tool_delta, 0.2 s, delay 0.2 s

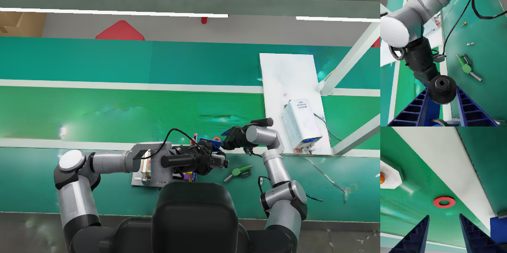R 161 1192 472, -43 87 26, -52 0 -85, 46. L 122 956 307, 74 63 24, -9 44 -89, 41. Camera 1227, 1 91 41, 100 -1 0

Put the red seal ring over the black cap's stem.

R499499509500500500499 L500500500500500500459
